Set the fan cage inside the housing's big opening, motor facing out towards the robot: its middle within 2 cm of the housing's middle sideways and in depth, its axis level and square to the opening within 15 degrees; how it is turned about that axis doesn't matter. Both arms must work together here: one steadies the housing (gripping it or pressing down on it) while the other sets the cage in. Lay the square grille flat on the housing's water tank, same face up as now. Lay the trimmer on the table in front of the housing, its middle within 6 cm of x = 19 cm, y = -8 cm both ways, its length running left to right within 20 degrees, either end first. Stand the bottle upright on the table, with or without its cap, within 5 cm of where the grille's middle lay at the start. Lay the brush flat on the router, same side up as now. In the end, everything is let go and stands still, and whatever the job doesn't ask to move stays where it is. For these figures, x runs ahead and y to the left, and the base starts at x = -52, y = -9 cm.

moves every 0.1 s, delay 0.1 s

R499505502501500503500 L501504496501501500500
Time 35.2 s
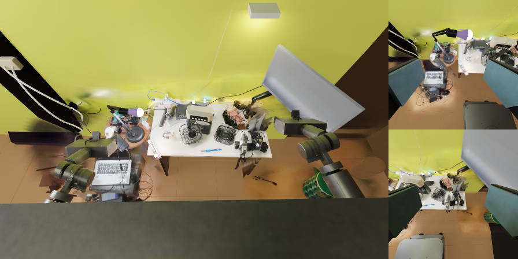C558 R599671368502568574600500498082e603632252 L399682354499567574600501501082e396635236 E500558

R497510504503501506500 L505511491502502499500
R497512503503501506500 L505513490502502499500
R497512502503501505500e517497497 L504512490
R497511503503501505500e519497498 L504511490501501498500
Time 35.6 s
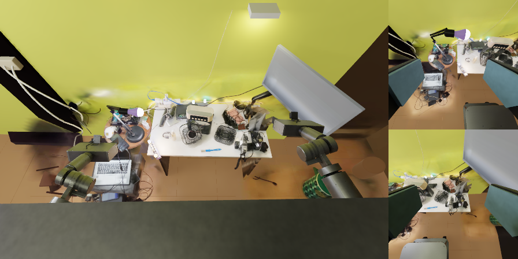C558 R598675370498564577600508497082e603632251 L400684351501564577600501498082e396635232 E500558

R499513503502500505500 L504512490502502498500
R498512504503501506500 L504514489501502499500
R497510503503501505500 L504512491501501499500
R497510503503501505500e502499500 L504511491502501499500
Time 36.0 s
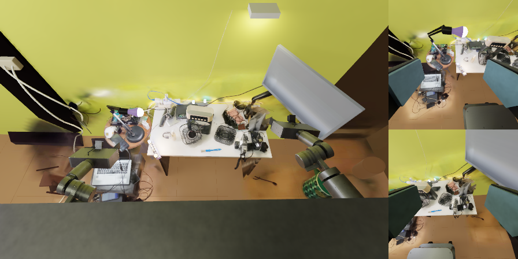C558 R597680372493560580599515497082e607632251 L401688348504561579600500495082e397635227 E500558

R497511504503501506500e502499501 L505512490502502499500
R497512504503500506500 L504513489501502499500
R498510504503500505500 L503511490501501499500
R497510504503501505500 L504512490501501498500
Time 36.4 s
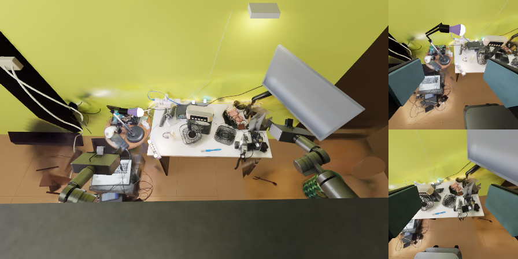C558 R596686372489556582597524496082e607632251 L402692344506558581600500493082e398634223 E500558

R497511504503501506500 L505512491502502498500
R496512504503501506500 L504512490502502499500
R498510504503501505500 L504511490
R497510504503501506500 L504511491501501499500
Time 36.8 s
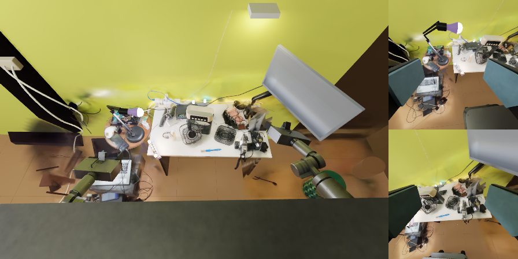C558 R595691374486551585595532496082e604632252 L404696341509555583600499490082e400634221 E500558

R497511504503501506500 L504512490502502498500
R497511505503501506500 L504513489502502498500
R498510504503501505500 L504511491
R498510504503501505500 L504511491501501499500
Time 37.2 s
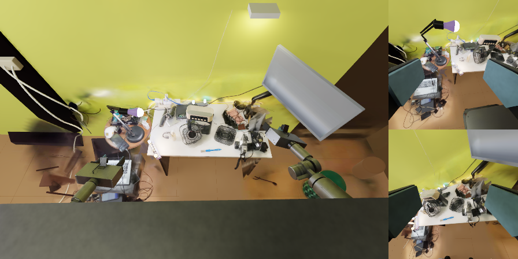C558 R594696375483546587591541497082e603631257 L405701337512552584599498487082e401634219 E500558

R497511505503501505500 L504512490502502499500
R497511506503501506500 L503513489502501499500
R497510504503500505500 L503511491501501499500
R497509505503500505500 L504511491501501498500
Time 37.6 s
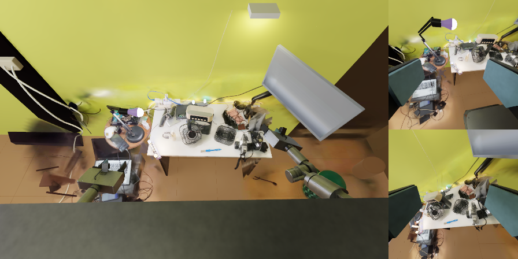C558 R593702376480540590588548498082e601629265 L406705334514549586599499485082e403634218 E500558

R496509507503501506500 L504511491502502498500
R497514505503501506500 L504515489502502499500
R498512504503501505500 L504513490
R498512504503501505500 L504513491501501499500
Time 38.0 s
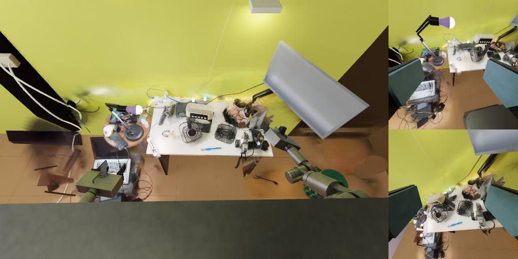C558 R592697377478534591583556500082e599625269 L407700329516546587598498482082e402631213 E500558

R497513505503501506500e499524501 L504513490502502498500
R497514505504501506500e498525502 L504515489502502498500
R499511505504502506500 L504514490502502499500
R499512505503502506500 L504513491
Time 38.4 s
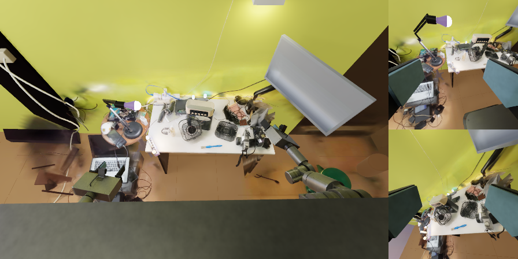C558 R591700379476528593578562502082e599631272 L408702326519543588598498480082e400636208 E500558

R498513505503501506500 L503513490501501499500
R498514505503501506500 L504514490502502498500
R498511505503501505500 L504514491502502498500
R498512505503502505500 L503514490502501499500
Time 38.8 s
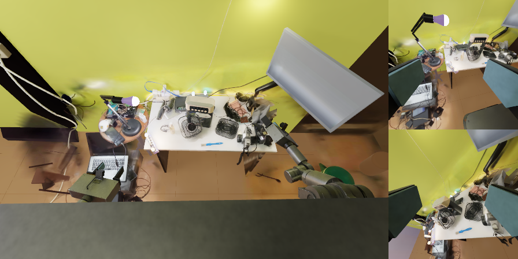C558 R590692382475521594572569504082e599626276 L410693323522539589597498477082e399631203 E500558

R497513505503502506500 L504513490502502499500
R497514505503501506500 L504514490
R498512505503501505500 L503513491501501499500
R499512505504501505500e495524503 L504514490502502498500
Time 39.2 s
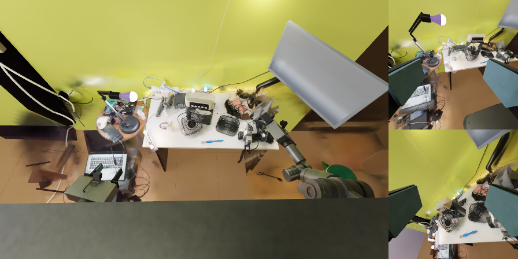C557 R590685387474515595566575506082e602622283 L413684322523536590597499476082e401626202 E500558

R498513505504501506500e495524504 L504514490502502498500
R499513505504501507500e495525504 L504515490501501499500
R499511505504501506500e493526502 L503513491501501499500
R500513505504502505500e492525502 L504513491502502498500
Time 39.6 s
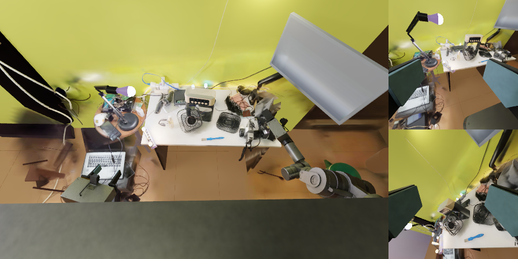C558 R585681385473508596559580510082e599622280 L411679313525532591597499474082e397624191 E500558

R499514505504502505500e492524504 L504514490502502498500
R498514505504501506500e493524504 L504515489501502499500
R499512505503501506500e493525504 L504514491501501499500
R500513505504501506500e492524504 L503513491502501498500
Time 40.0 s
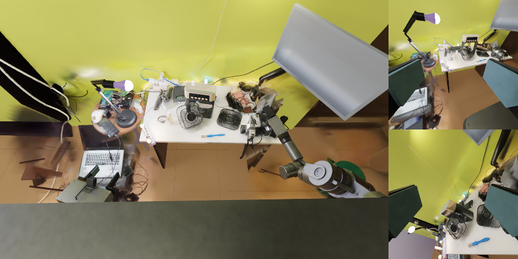C558 R583676388475502597553584512082e598622282 L411673312529529591596499470082e394621190 E500558

R498514505504501506500e493524505 L503514490502502498500
R499514505504501506500e494525504 L504515490501502499500
R499513505504501505500e494525504 L504513491501501499500
R498513505505501505500e494524505 L503513491501501499500
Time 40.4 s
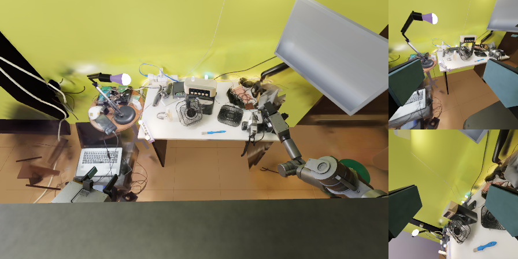C558 R586670387477497597547587514082e601621281 L416667309532525591594499467082e394618187 E500558

R497514505505501506500 L503514490502502498500
R498514505505501506500 L504514490502502498500
R499513505505501506500 L503514491501502499500
R500513505504501506500 L503512492
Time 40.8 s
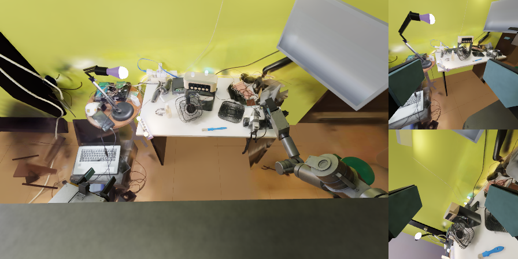C558 R585666389479490597539590518082e601623282 L418662305534521591594500465082e394616182 E500558

R499512505504501505500 L503511493501501499500
R499510504504501504500 L503511493
R499509503503500503500 L502511494501501499500
R499508503502500503500 L502510494
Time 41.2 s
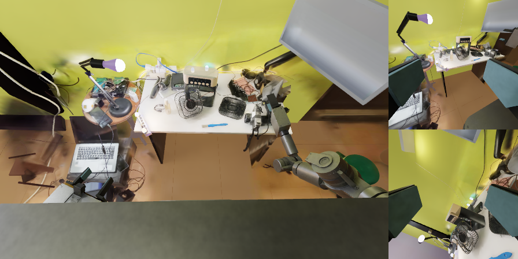C558 R585660394481484597533592522082e600622285 L419655306537519591593501463082e393612183 E500558

R499506503502501503500 L502508495500501498500
R500505503 L502507496
R500505502501501502500 L502507496
R500504502502501503500 L502505496500500499500
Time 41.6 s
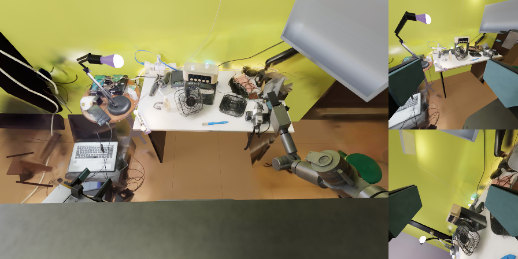C558 R585662390480481596530592524082e601626282 L421656298537517591593501463082e394615175 E500558

R499505502 L502506496
R499504502501500501500 L501506496500501499500
R500503502502500502500 L501505497
R500504502 L501506497e508508497
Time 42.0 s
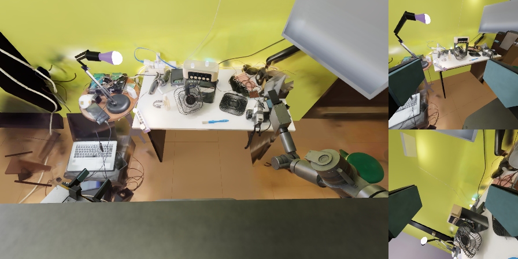C558 R579654391481479596527593526082e595619282 L416647296538516591592501462082e389607173 E500558

R500503502501501501500 L501505497500500499500e510504498
R500502502 L500505498
R500503501500501501500e497501502 L501505498
R500501501501501502500 L501504498500501499500
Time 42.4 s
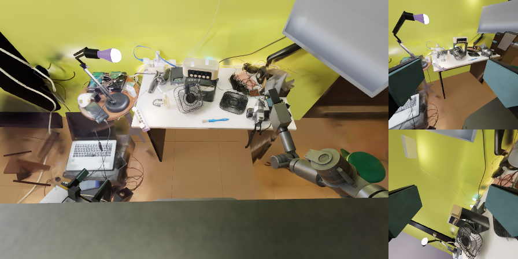C558 R585653393484478596525593526082e599620284 L421646299539515591592501460082e394607176 E500558

R499501502 L501504498
R500503502 L501505497
R500502502501500501500 L501504497
R500502501 L501505498
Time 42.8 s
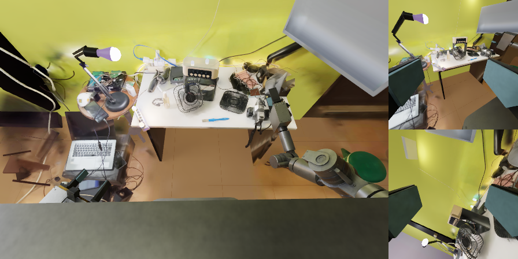C558 R585652393484477596524593527082e598619284 L421645298540515591591501459082e394607175 E500558

R500502501501501501500 L501504498e507504499
R500502501 L501504498500500499500e507505498
R500503501500500501500 L500505498
R501501502 L501504498
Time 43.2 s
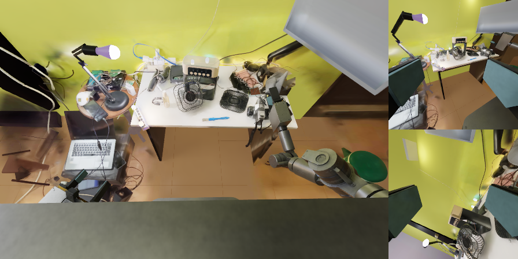C558 R580651391485476596523593527082e593619282 L417644297541514590591501458082e389606174 E500558

L501503499
L501502499
hold
L500502499
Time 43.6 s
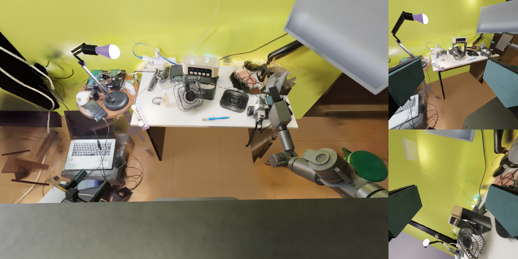C558 R580651391485475596523593528082e593619282 L416644297541514590591502458082e389606174 E500558

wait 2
R501501501e500500500
R505504501499500498500e501501498
R510507502497499496500e503502497
R515510503496499494500e504503495
R520511504495499492500e505504494
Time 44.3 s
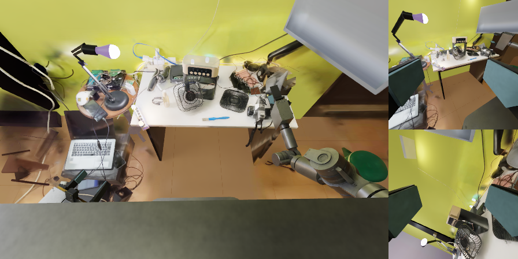C558 R583651393483478596527593526082e594619282 L416644296541514590591501458082e389606174 E500558

R523511504494499491500e504504492
R525510505493499490500e504505490
R523508505493498489500e509503492
R522504505493498489500e511503491
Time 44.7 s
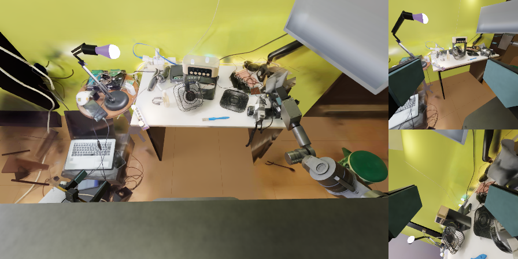C558 R593656395479491597539590517082e597622278 L416644296541514590591501458082e389606174 E500558

R521499506493499488500e511504488
R514495506493498488500e511505487
R506491505494498489500e511505487
R498487504495498490500e510505486
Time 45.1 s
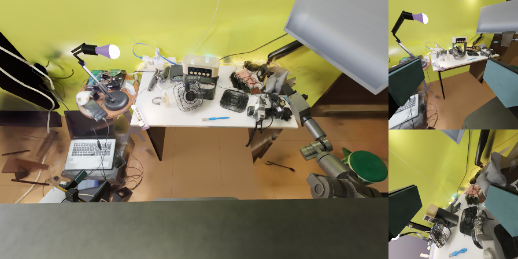C558 R601655398477505597554584509082e601623273 L416644296541514590591501458082e389606174 E500558

R486484501495498492500e510505485
R474483497495497493500e509505484
R461483493496496495500e509504485
R452483487497496497500e508504485
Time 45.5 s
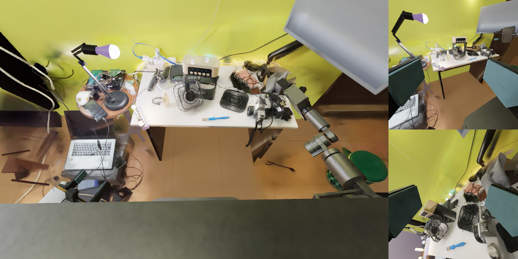C558 R593648398475515596563578504082e605625266 L416644296541514590591501458082e389606174 E500558

R440487479496494499500e507504484
R433492470495493501500e506503484
R427495460494493503500e505503484
R427500451493493505500e505503483
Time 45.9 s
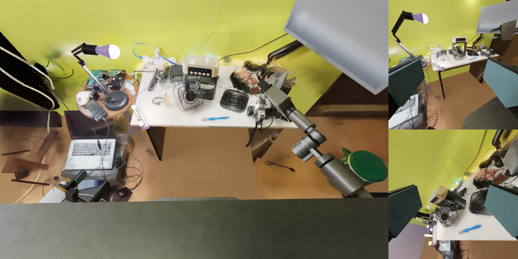C558 R570643390469521593563577504082e608626260 L416644296541514590591501458082e389606174 E500558

R427503443492492507500e504503483
R431505437491493508500e503503484
R436506431489493509500e503503484
R442506427488493509500e502503484
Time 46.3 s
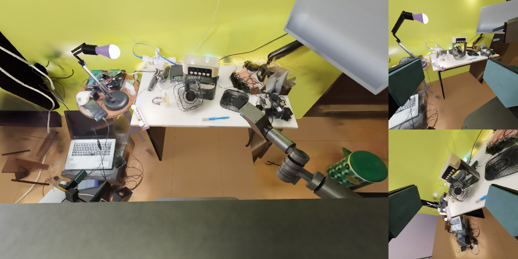C558 R536643362455529585553585499082e610627253 L416644296541514590591501458082e389606174 E500558

R450506427487494509500e502502485
R457505427486494508500e502502486
R466504431487495507500e502502487
R473503436487496507500e501501487
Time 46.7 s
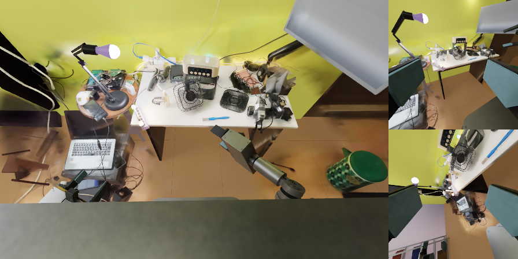C558 R515645330444539573542589485082e611628246 L416644296541514590591501458082e389606174 E500558

R479502444488497506500e501501489
R484501452489497505500e501501491
R489501462491498504500e501501492
R493500473494499503500e501501494
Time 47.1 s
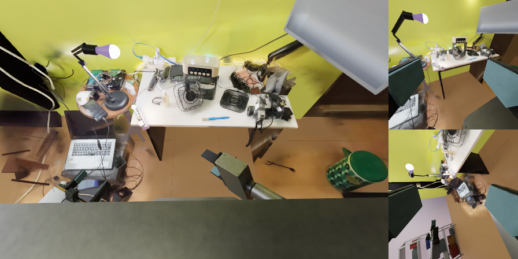C558 R507646307437545563536589472082e611629242 L416644296541514590591501458082e389606174 E500558

R496501485497499501500e501500497
R499501494e500500499
hold
hold
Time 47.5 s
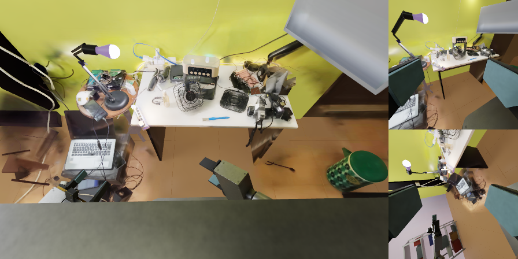C558 R506646302436547561534588468082e611629241 L416644296541514590591501458082e389606174 E500558

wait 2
B505499500
B510497499
B514496498
B517494498
B518494498
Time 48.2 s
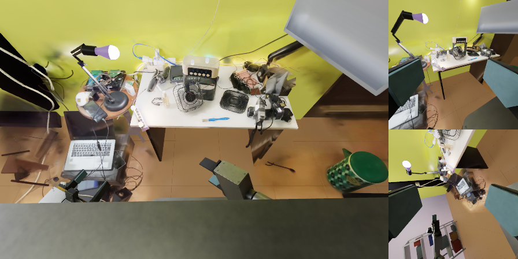C558 R506646302436547561534588468082e611629241 L417644297541514590591501458082e389606174 E500558

B518493498
B519494498
B519493498
B519494498
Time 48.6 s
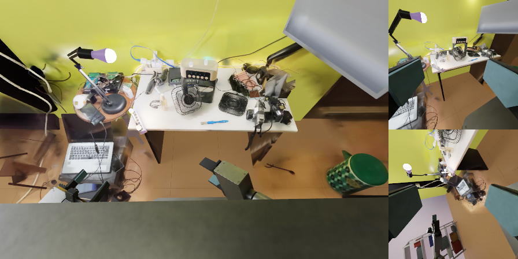C558 R510646302436547561535588468082e616629242 L421645297541514590591501459082e394606174 E500558

B518493498
B518493498
B518493498
B518494498
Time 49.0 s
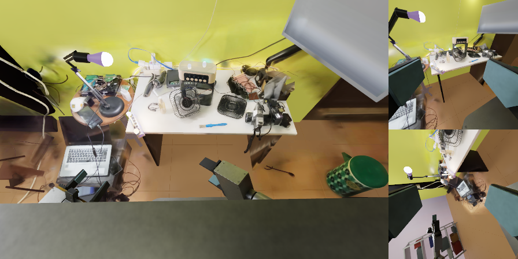C558 R510651302435547560535588469082e617633242 L421649295540514591591501460082e395610172 E500558

B518494498
B518494498
B518493498
B518493498
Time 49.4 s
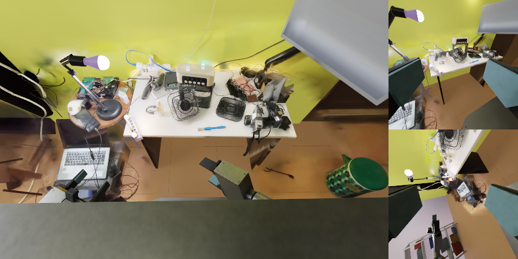C559 R506648300435547560535588469082e613631241 L417646293539514591592501460082e392608170 E500558

B519493498
B519493498
B519494498
B518494498
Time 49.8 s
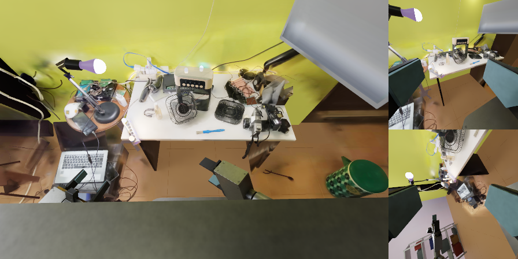C558 R509649303435547560535588469082e616631244 L420647297540514591591501460082e394608174 E500558

B518494498
B518493498
B518493498
B518493498
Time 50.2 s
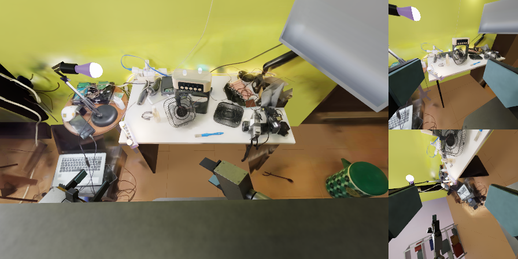C558 R513648304435547560535588469082e619631245 L424647298540514591591501460082e398608175 E500558

B518493497
B518494497
B519494498
B519494498
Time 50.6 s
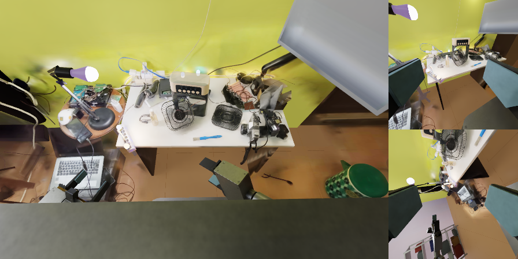C558 R509645304436547560535588468082e615628243 L420643298540514590591501459082e393605175 E500558

B519493498
B518493498
B518493498
B518494498
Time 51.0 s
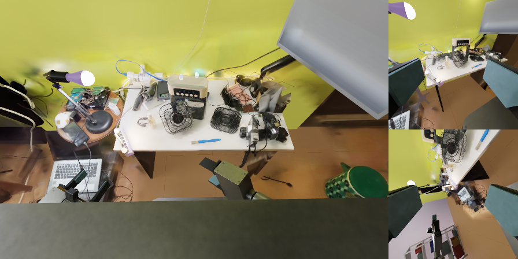C558 R508647303435547560535588469082e615629243 L419645297540514591591501460082e393607174 E500558

B518494498
B518494498
B518493498
B518493498
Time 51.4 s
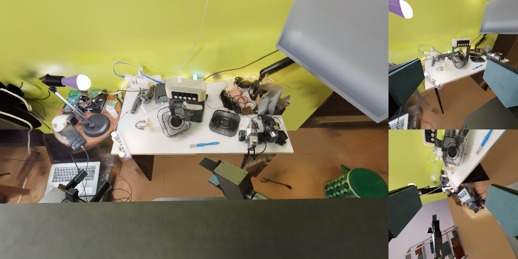C558 R506645304436547560535588468082e612628244 L417643298540514590591501459082e391605176 E500558

B518493497
B519494497
B519494498
B519494498
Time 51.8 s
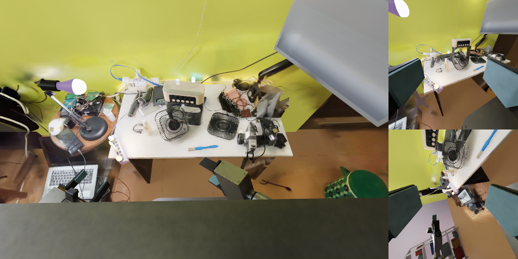C558 R509647302435547560535588469082e615630243 L420646296540514591591501460082e394607173 E500558

B518493498
B518493498
B518493498
B518494498
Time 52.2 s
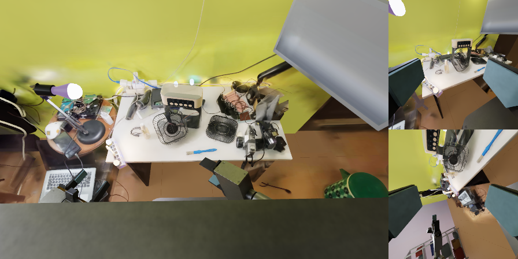C557 R505647307436547560535588468082e611630247 L416645301540514590591501459082e390607178 E500558

B519494498
B519494497
B519493497
B518493498
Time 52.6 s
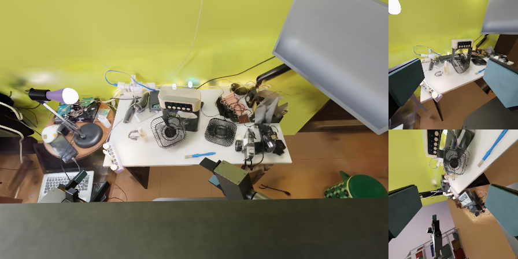C558 R508648302435547560535588469082e615631242 L419646295540514591592501460082e393608172 E500558

B518493498
B518493498
B518494498
B518494498
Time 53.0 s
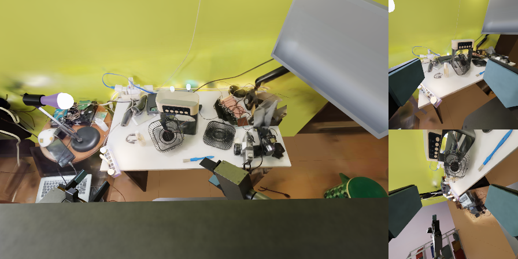C558 R511646300434547559535588469082e619629242 L422644293539514591592501461082e398606169 E500558

B518494498
B518493498
B518493497
B519493498
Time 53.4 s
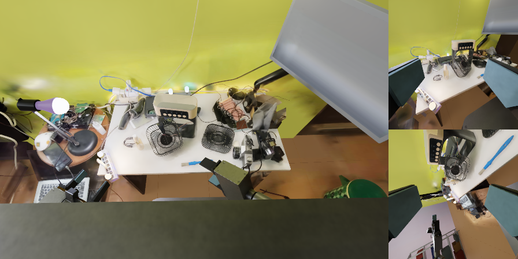C558 R510650304435547560535588468082e616632244 L421648297540514591591501459082e394609174 E500558

B519494498
B519494498
B518494497
B518493497
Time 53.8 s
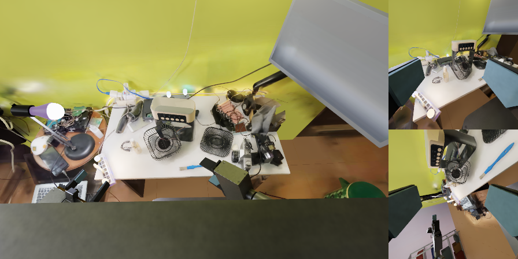C559 R509649301435547560535588468082e615631241 L420647295540514590591501459082e393608172 E500558

B518493497
B518493498
B519493498
B518494498
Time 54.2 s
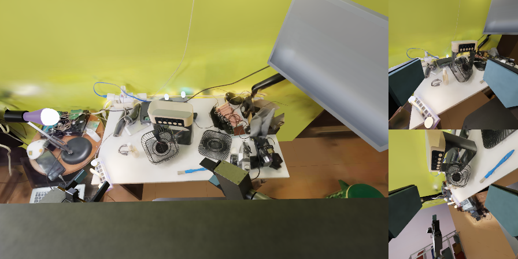C558 R508647304435547559535588469082e615630245 L419646296539514591592501461082e394607173 E500558

B518494498
B518494498
B518494498
B519493498
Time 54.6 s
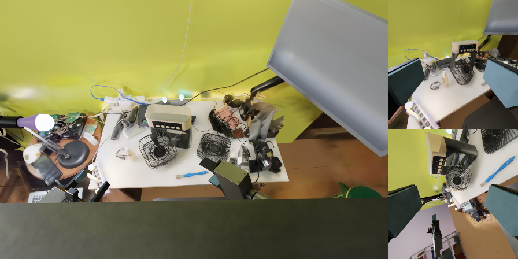C558 R509646303436547560535588468082e615629242 L420644297541514590591501459082e393606174 E500558

B519493498
B519493498
B518493498
B518494498
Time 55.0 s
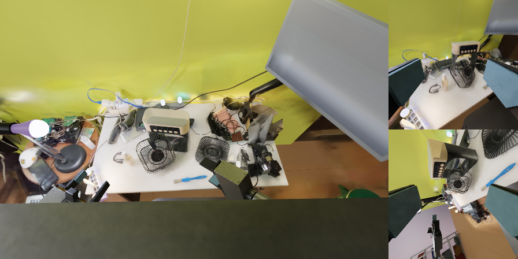C558 R509650304436547560535588468082e615632244 L420648298540514590591501459082e394609175 E500558

B518494498
B518494498
B518494498
B518493497
